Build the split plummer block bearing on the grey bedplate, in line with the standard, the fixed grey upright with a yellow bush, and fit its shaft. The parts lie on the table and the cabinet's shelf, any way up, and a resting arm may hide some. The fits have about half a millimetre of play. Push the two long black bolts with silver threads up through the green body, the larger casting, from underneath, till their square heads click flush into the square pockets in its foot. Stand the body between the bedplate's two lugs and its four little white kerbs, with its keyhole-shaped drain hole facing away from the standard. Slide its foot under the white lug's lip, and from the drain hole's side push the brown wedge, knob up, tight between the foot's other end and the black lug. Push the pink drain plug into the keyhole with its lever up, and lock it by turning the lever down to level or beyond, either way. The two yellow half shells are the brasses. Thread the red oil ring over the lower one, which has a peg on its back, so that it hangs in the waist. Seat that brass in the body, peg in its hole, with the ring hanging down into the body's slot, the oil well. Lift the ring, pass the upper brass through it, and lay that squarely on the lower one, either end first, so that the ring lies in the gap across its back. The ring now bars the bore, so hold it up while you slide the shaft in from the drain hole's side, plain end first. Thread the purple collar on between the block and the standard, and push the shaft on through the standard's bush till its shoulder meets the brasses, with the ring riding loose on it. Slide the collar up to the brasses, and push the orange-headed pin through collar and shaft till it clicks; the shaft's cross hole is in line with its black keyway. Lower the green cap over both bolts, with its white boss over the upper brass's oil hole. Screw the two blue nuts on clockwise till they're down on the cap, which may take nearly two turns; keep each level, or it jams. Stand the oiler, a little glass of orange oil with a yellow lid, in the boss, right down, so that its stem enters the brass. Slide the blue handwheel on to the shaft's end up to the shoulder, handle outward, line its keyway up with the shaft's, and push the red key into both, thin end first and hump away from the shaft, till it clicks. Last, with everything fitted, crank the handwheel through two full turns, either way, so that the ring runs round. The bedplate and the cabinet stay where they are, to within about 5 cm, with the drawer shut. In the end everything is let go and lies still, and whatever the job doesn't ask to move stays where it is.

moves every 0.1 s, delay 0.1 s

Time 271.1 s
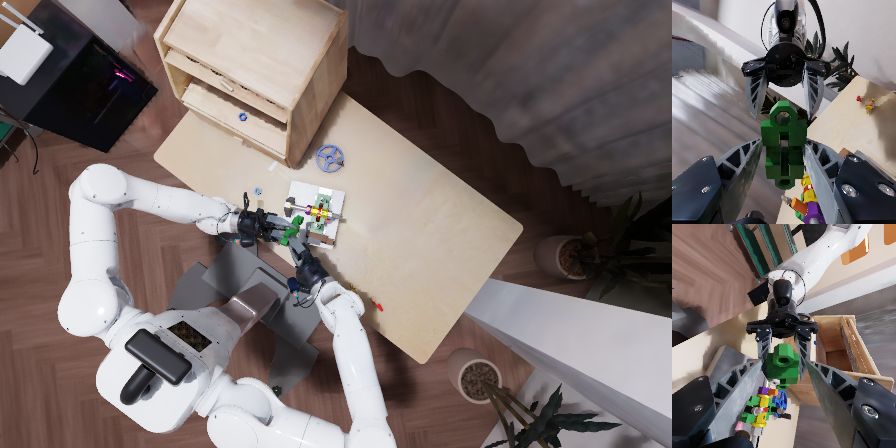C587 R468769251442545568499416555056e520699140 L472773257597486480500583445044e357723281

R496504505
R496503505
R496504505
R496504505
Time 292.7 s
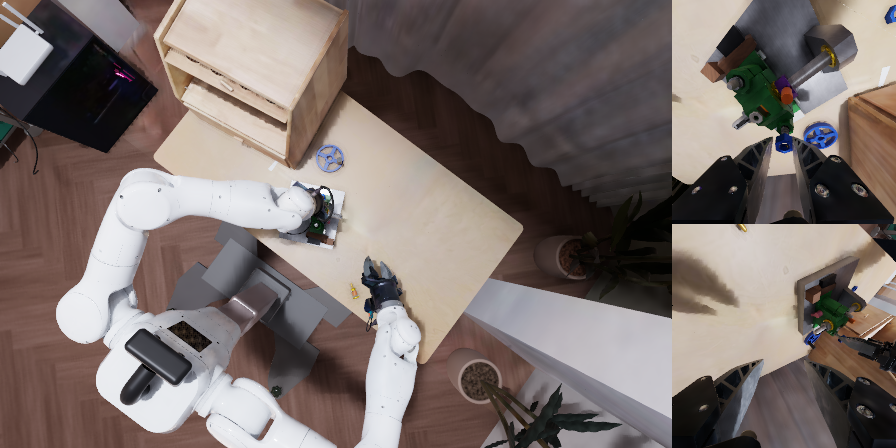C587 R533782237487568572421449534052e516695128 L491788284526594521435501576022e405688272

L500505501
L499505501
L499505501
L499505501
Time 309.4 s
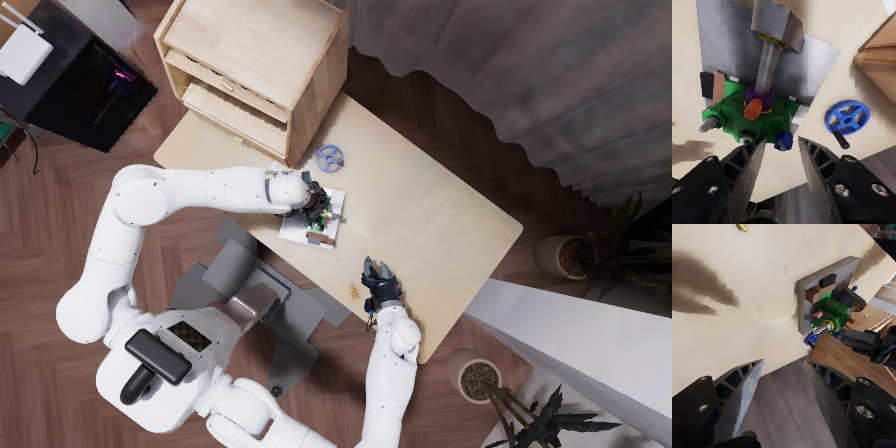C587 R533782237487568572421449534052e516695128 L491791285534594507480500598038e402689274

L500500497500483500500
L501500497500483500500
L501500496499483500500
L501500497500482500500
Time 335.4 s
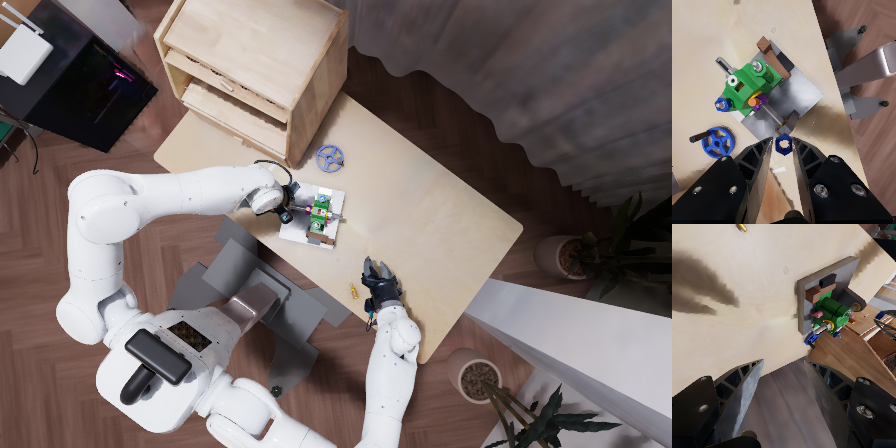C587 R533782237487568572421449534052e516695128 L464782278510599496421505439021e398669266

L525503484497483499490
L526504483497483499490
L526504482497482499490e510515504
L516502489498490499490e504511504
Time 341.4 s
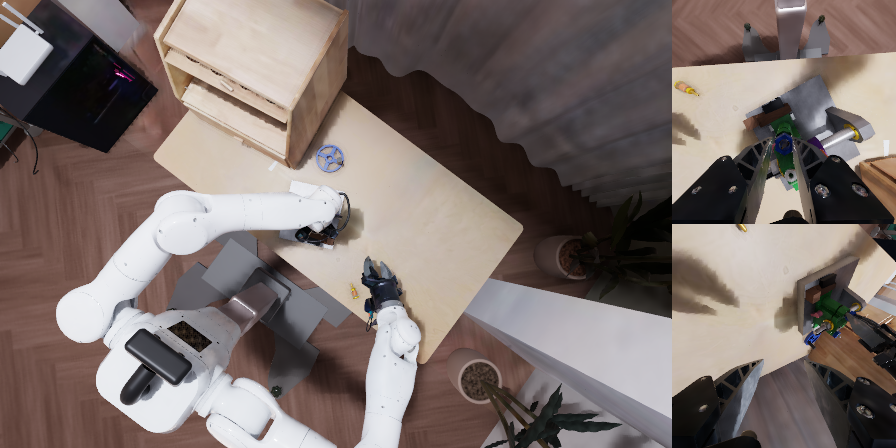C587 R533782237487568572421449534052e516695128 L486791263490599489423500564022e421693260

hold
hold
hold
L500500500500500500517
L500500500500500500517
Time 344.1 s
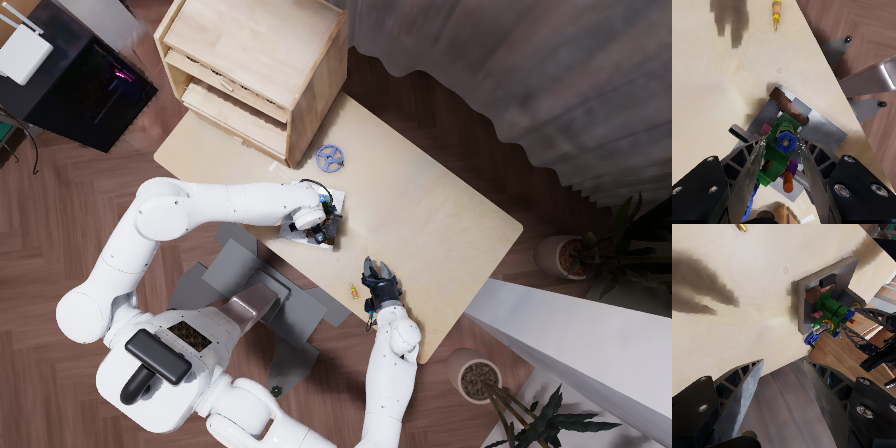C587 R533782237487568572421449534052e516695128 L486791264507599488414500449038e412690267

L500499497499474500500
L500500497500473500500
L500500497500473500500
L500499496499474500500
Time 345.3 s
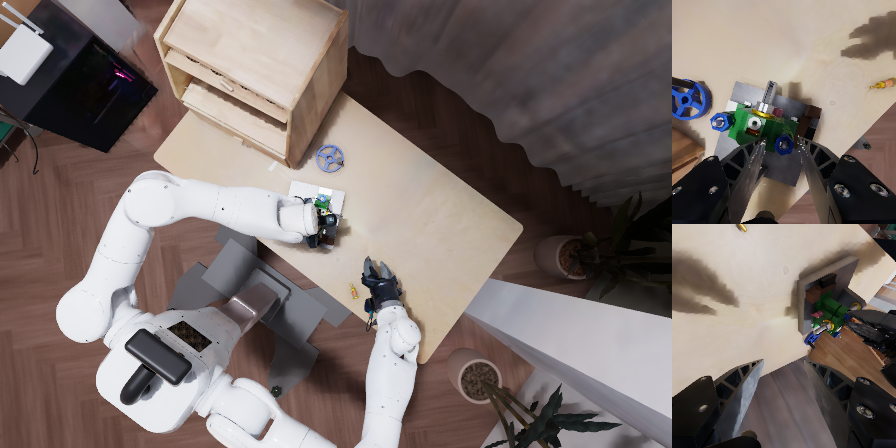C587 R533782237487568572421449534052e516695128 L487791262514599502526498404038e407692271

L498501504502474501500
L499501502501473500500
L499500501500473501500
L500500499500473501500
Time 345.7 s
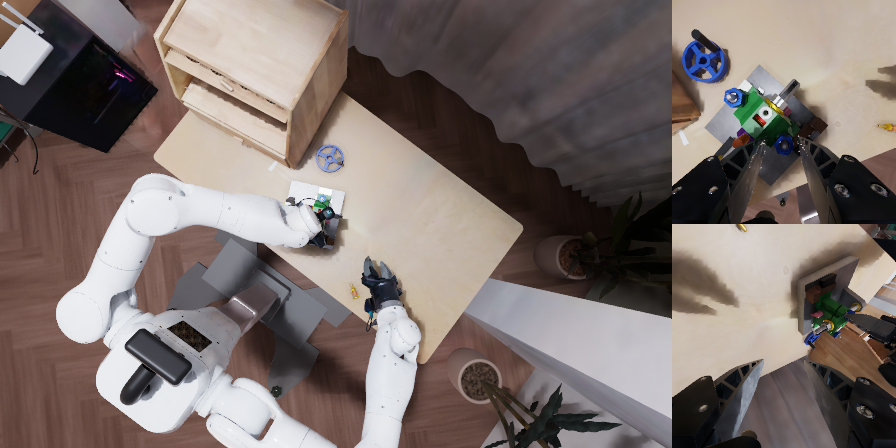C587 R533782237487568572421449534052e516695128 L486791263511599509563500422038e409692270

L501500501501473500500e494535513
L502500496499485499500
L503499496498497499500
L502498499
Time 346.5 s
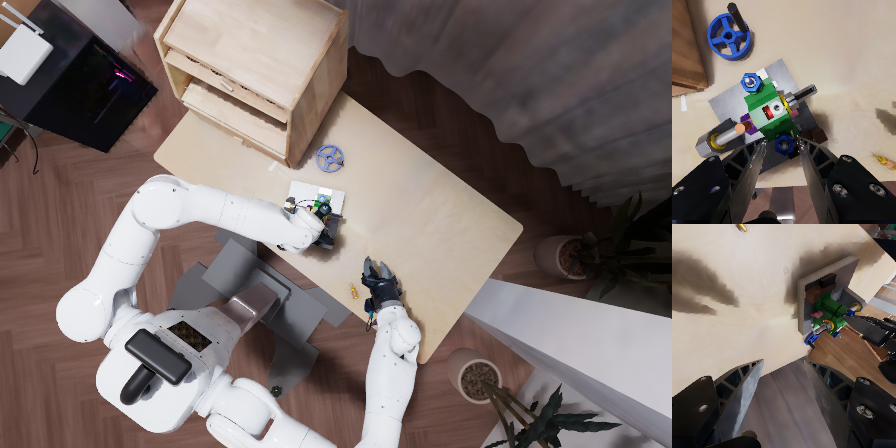C587 R533782237487568572421449534052e516695128 L486791263509599511576500435034e409697272

L500500500500500500495
L500500499500500500495
L500500499500500500495
L500500499500500500495
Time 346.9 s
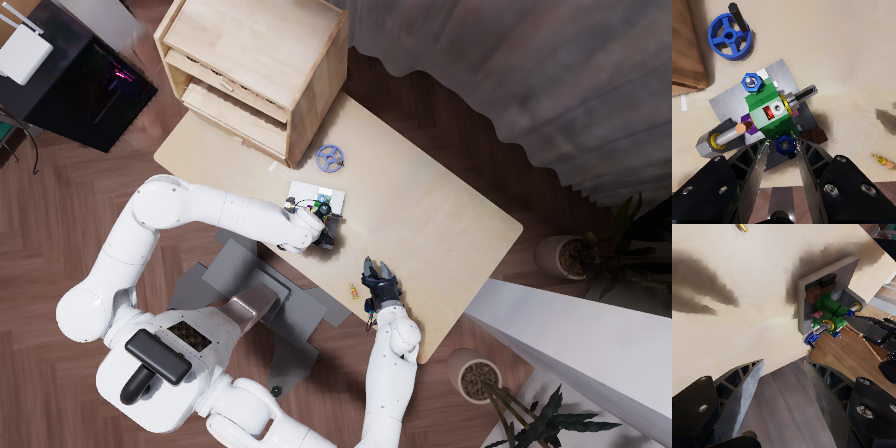C587 R533782237487568572421449534052e516695128 L486791263509599511576500435027e409697272

L500500500500500500495
L500500500500500500495
L500500500500500500495
L500500500500500500495
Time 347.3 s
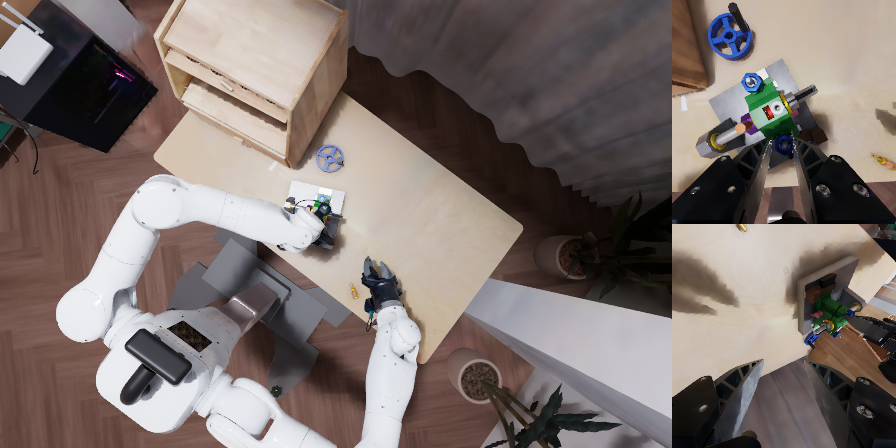C587 R533782237487568572421449534052e516695128 L486791263509599511576500435022e409697272

L500500500500500500495
L500500500500500500495
L500500500500500500508
hold
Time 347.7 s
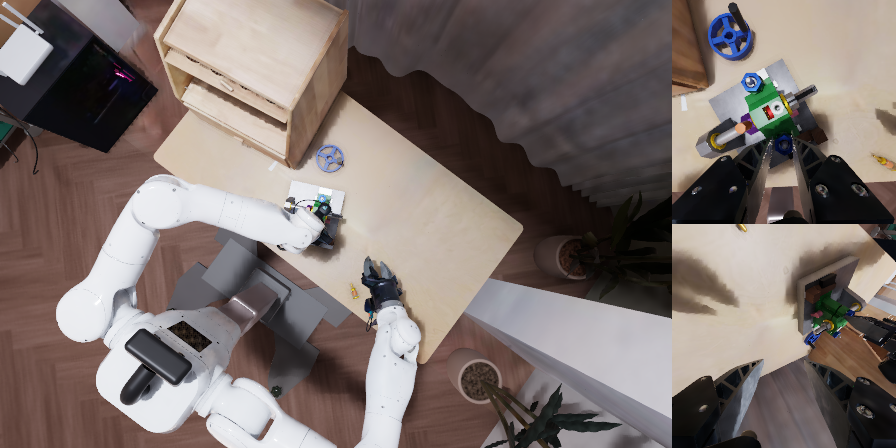C587 R533782237487568572421449534052e516695128 L486791263509599511576500435022e409697272

hold
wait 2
L500500500500510500500
L500500500500521500500
L499500501500524500500e491509507
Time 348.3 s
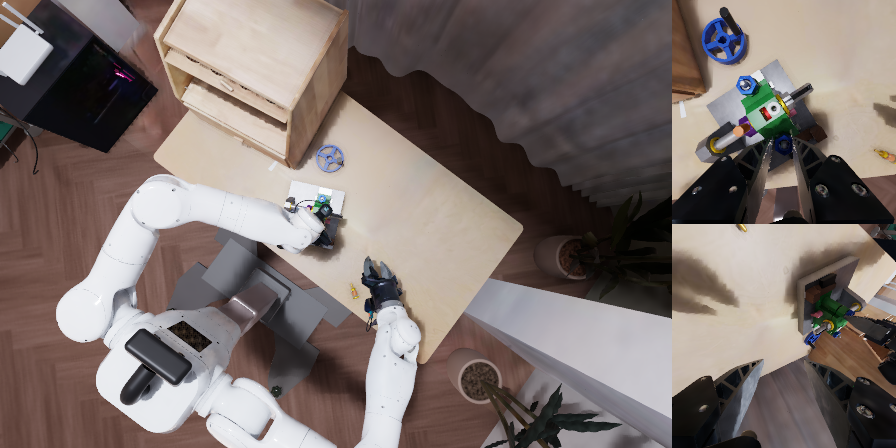C587 R533782237487568572421449534052e516695128 L486791263511599509565500424022e408698272

L499500501500523500500e491511507
L500501499499523500500
L499500500499523500500
L499501500499523500500
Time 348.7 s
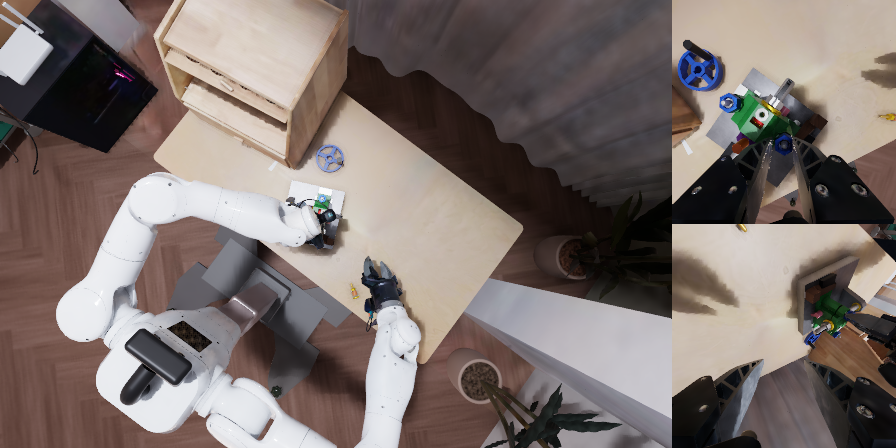C587 R533782237487568572421449534052e516695128 L486791263514599504529500404022e405700274

L499501500500523500500
L499500500500523500500e499496500
L499500500499523500500e504481496
L499500501500523501500
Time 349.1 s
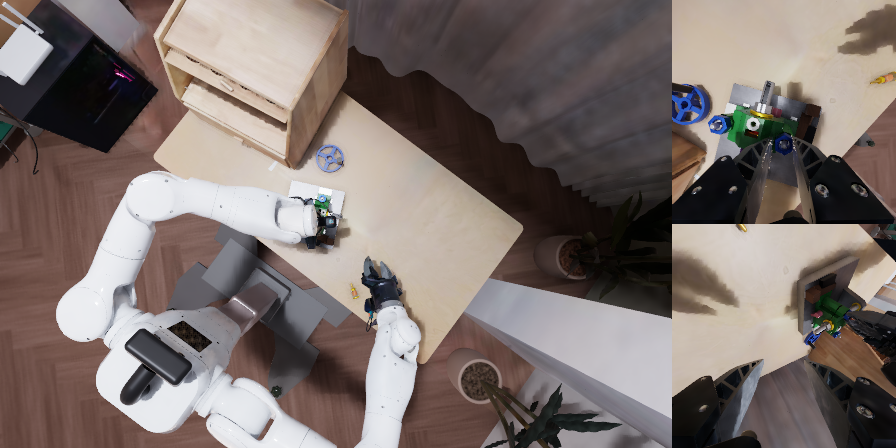C587 R533782237487568572421449534052e516695128 L486791263515599499497500400022e404700275

L499501501500523501500
L499501501500523501500
L499500501500523500500e512474487
L499500501500523500500e515471484
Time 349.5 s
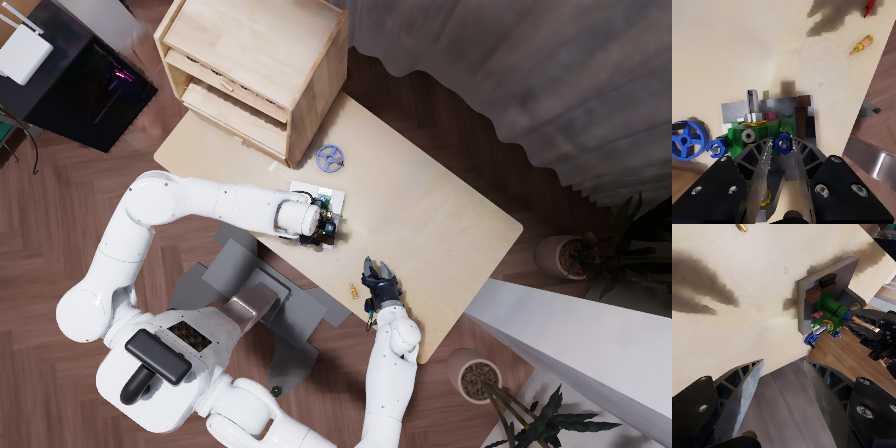C587 R533782237487568572421449534052e516695128 L486791263514599493459500409022e407693271

L498501501501524501500
L499501501501523501500
L499501501500523500500
L499501501500523500500
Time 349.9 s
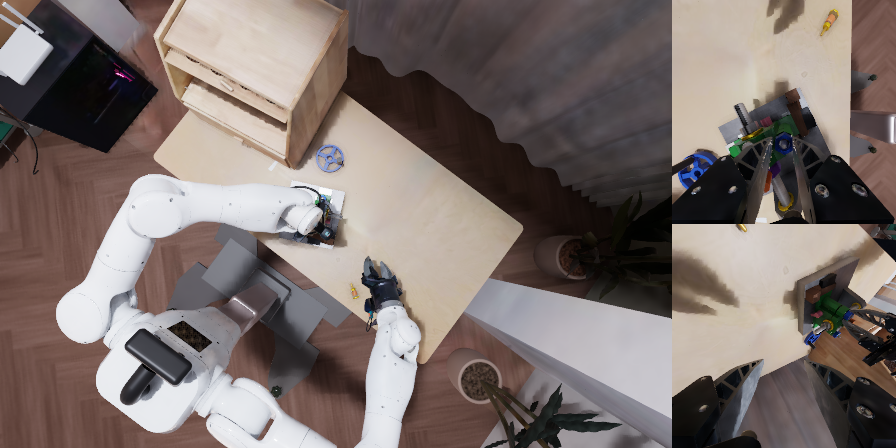C587 R533782237487568572421449534052e516695128 L486791263511599490432500427022e411688267

L499501501500523501500
L500500501500524501500
L500500501500524500500
L500501500500523500500
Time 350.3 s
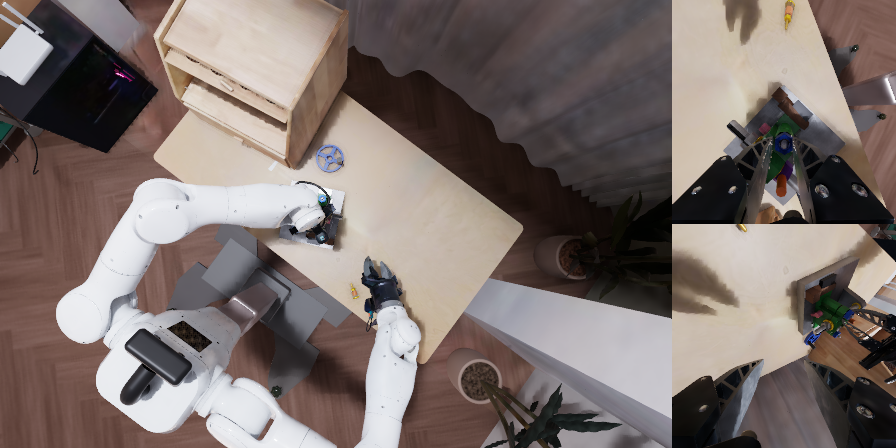C587 R533782237487568572421449534052e516695128 L486791263506599487408500460022e414688265

L500501500500523500500
L500501501500523500500
L499501501500523500500
L500501500500523500500
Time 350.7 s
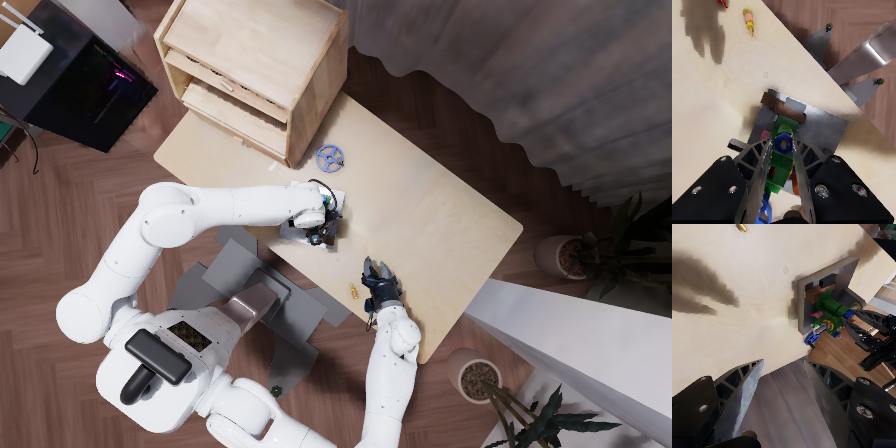C587 R533782237487568572421449534052e516695128 L486791263502599485400501490022e417689263

L500501500500523501500
L500501500500523501500
L500501500500524500500
L500501500500524500500
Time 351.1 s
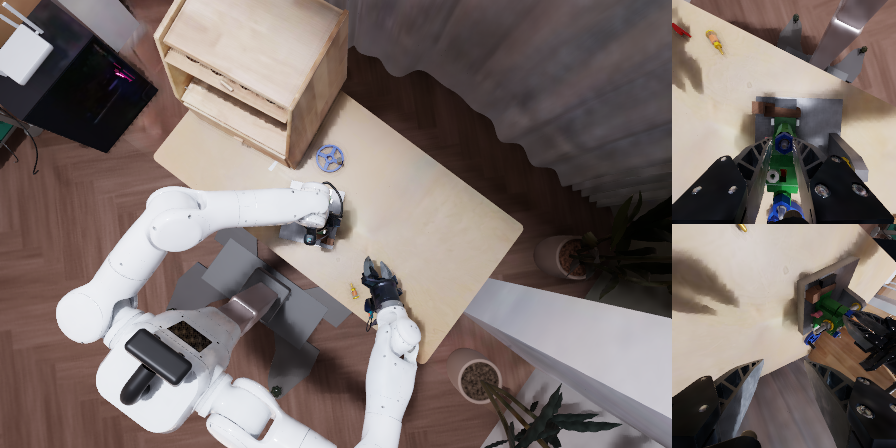C587 R533782237487568572421449534052e516695128 L486791263496599486405500531022e420691261

L500501500500523500500
L500501500500523500500e502508500
L499501500500523500500e502509501
L500500499500523500500
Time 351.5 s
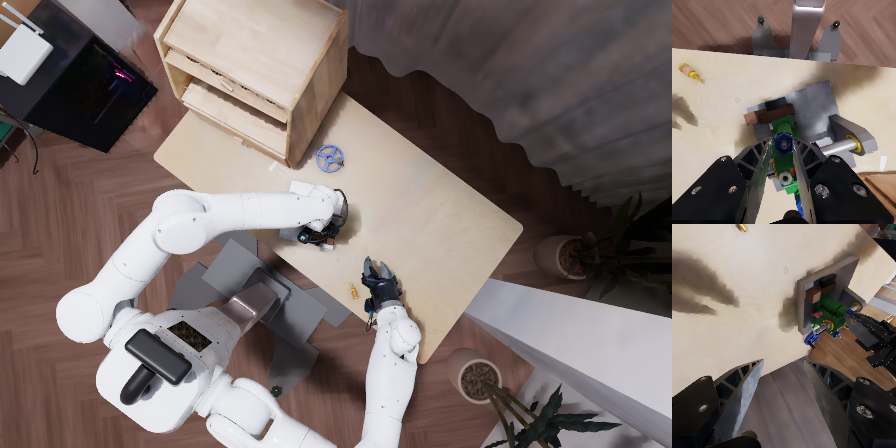C587 R533782237487568572421449534052e516695128 L486792263491599489422500562022e421693260

L500500500500524500500
L500501500500513500500
hold
hold
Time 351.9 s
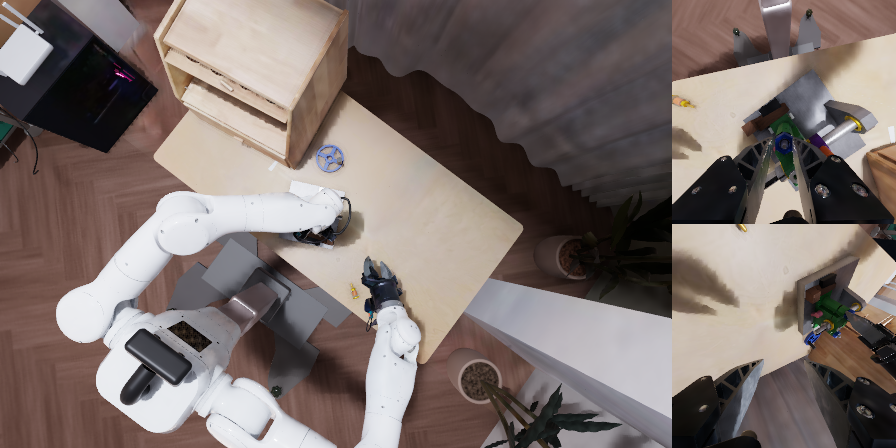C587 R533782237487568572421449534052e516695128 L486792263490599490433500574022e422693259

hold
L500501500500500500517
L500501500500500500517
L500500500500500500510
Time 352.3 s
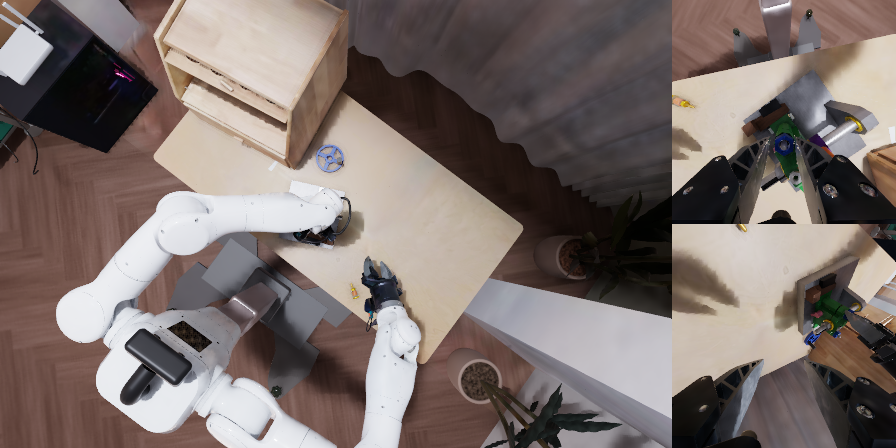C587 R533782237487568572421449534052e516695128 L486792263490599490433500574037e422694259

hold
hold
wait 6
L500500500500488500500
L500499500500476500500
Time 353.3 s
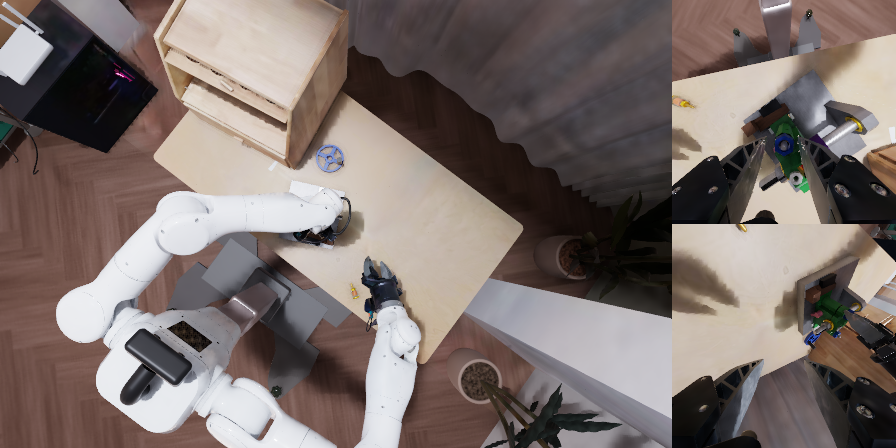C587 R533782237487568572421449534052e516695128 L486792262491599489427501569038e422693260

L498499502500473501500
L498500502500473501500
L498500501500473500500
L498499501500473500500
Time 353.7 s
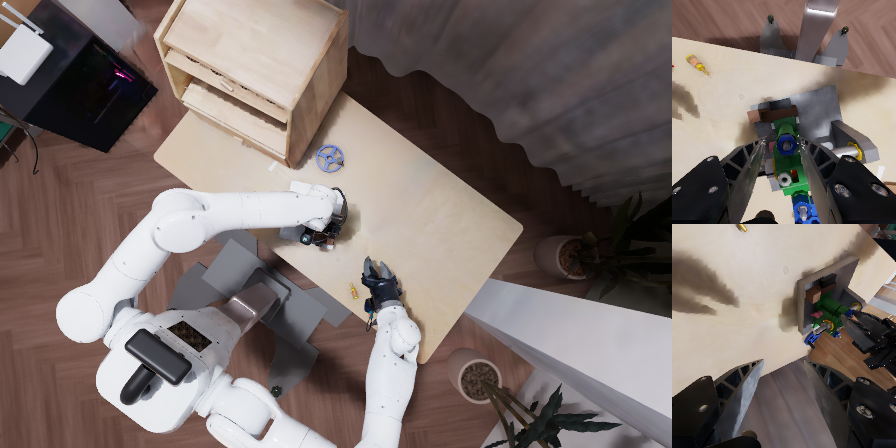C587 R533782237487568572421449534052e516695128 L486792263496599486406500534038e419692261

L498499500500473501500
L499500499500474500500e490500509
L499499499499474500500e489500510
L499499497498473500500
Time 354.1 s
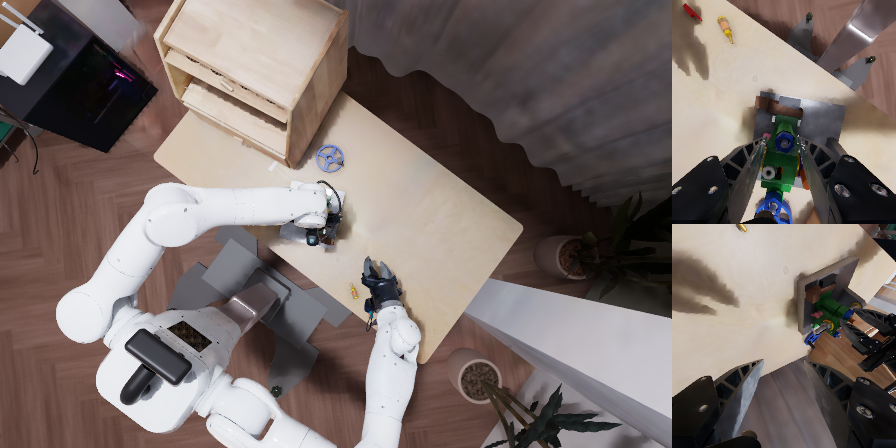C587 R533782237487568572421449534052e516695128 L486791263501599486400500493038e416691264

L500500498500473500500
L500499499500473500500
L499499499499473500500
L499499500500473500500
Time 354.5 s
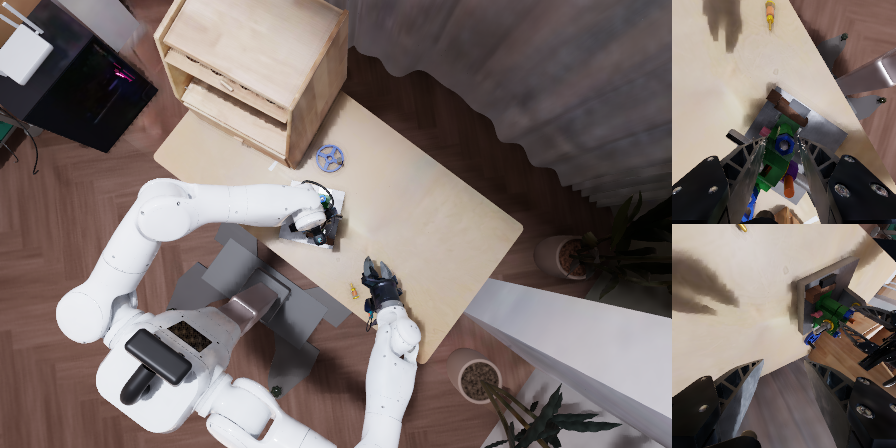C587 R533782237487568572421449534052e516695128 L486791263507599487412500453038e413690267

L500499499500474500500
L500499497499474500500
L499500498499473500500
L499501498499473500500
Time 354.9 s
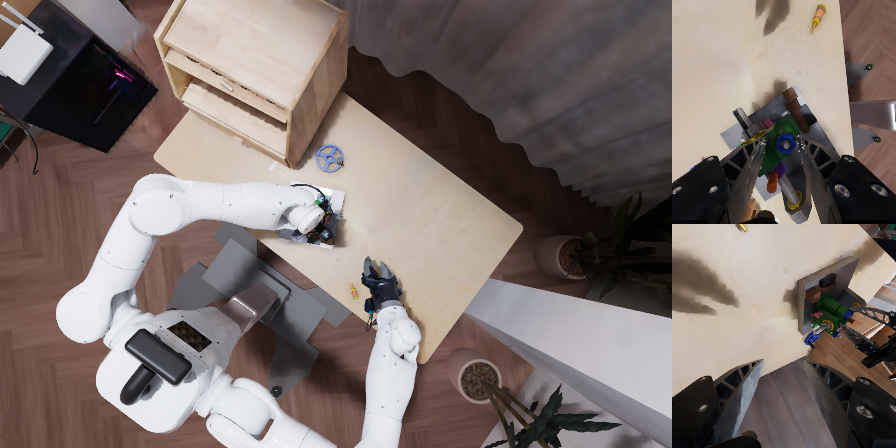C587 R533782237487568572421449534052e516695128 L486791264511599492443500418038e408693271

L500500497499474499500
L500500496499474499500
L500500496499473500500
L500500496499473500500e501497499
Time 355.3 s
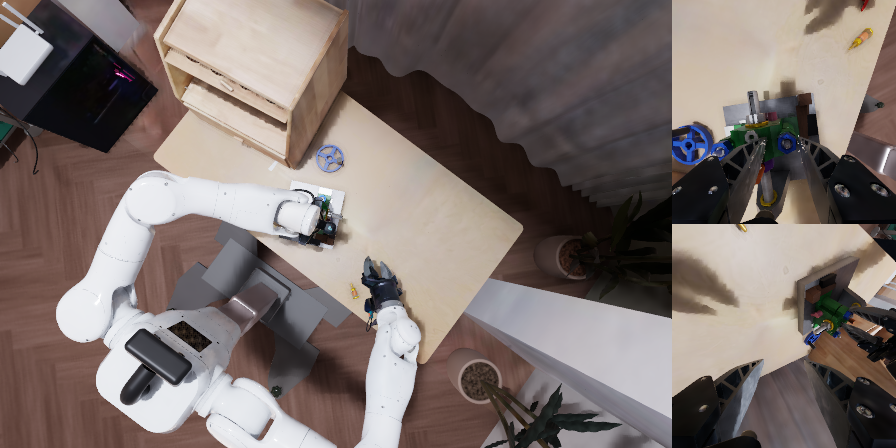C587 R533782237487568572421449534052e516695128 L487791263515599496480499402038e405697274

L499500500501473500500
L498501500501473501500
L499501499500474501500e510480490
L500501501500474500500e512477487
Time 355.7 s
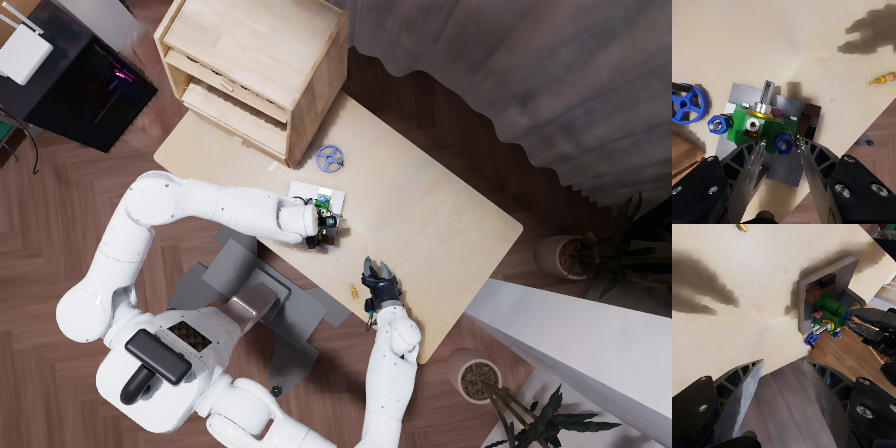C587 R533782237487568572421449534052e516695128 L487791262515599502522498402038e407694272

L497501505502473501500
L497502503501473501500
L499501500500474500500
L499501501500474501500
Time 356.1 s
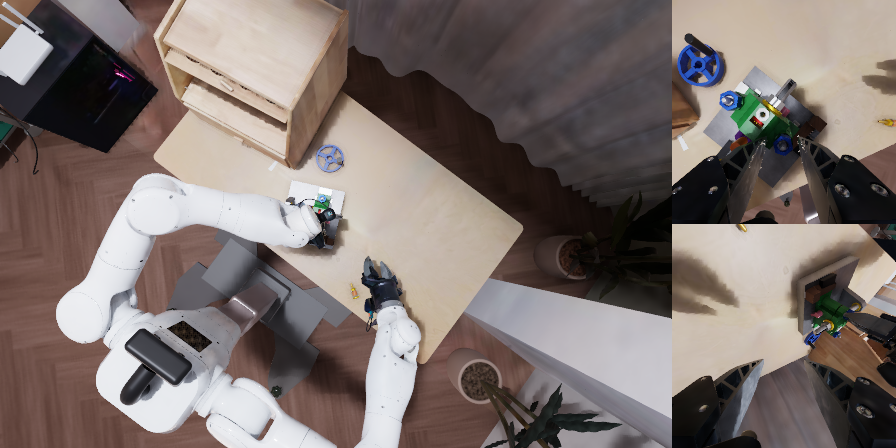C587 R533782237487568572421449534052e516695128 L487792263513599507555499417038e410690269

L499501500500485501500e499511504
L500500500501497500500e497511506
hold
hold
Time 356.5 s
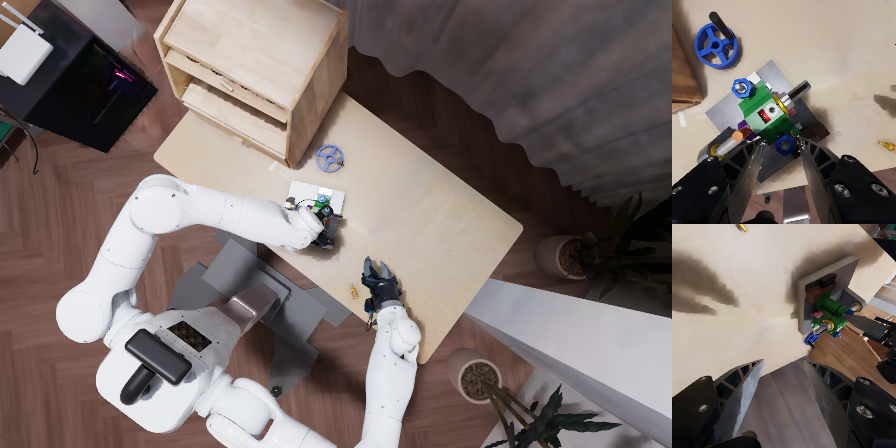C587 R533782237487568572421449534052e516695128 L486792263511599510565500424038e410692270

hold
L500500501500499500495
L500500501500499500495
L500500501499500500495e495510505
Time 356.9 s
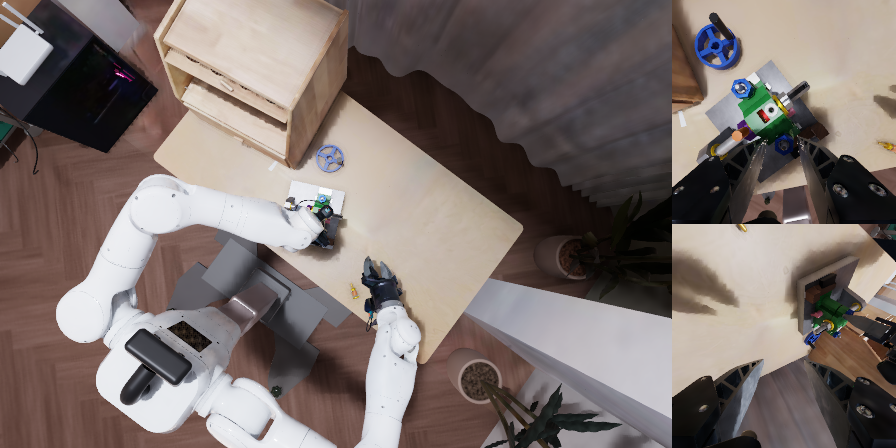C587 R533782237487568572421449534052e516695128 L486792263511599510565501424034e410693270

Le495510505
hold
hold
hold
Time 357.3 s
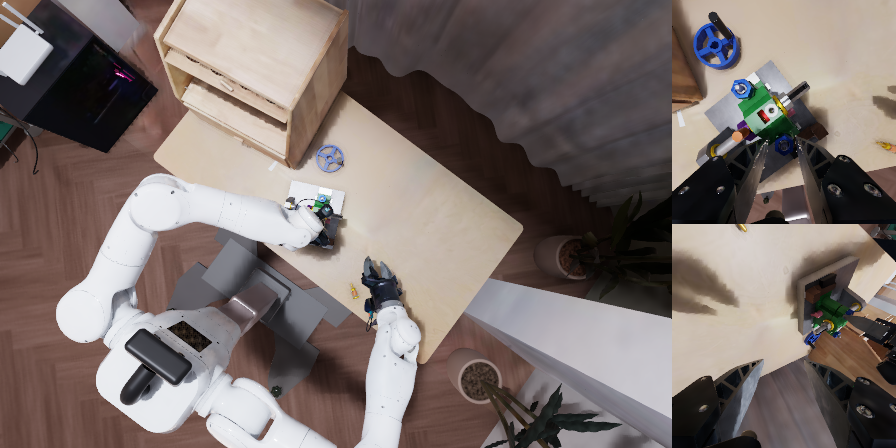C587 R533782237487568572421449534052e516695128 L486792263511599509565500424032e409694271

hold
L500501500500500500495
L500500500500500500495
L499500501500500500495
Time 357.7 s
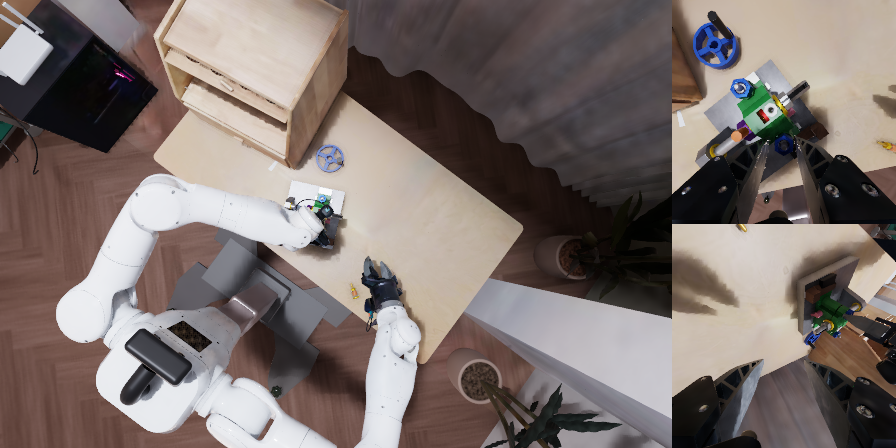C587 R533782237487568572421449534052e516695128 L486792263511599509565500424028e409695271

L500500501500500500495
L500500500500500500495
L500500499500500500495
L500500499500500500495
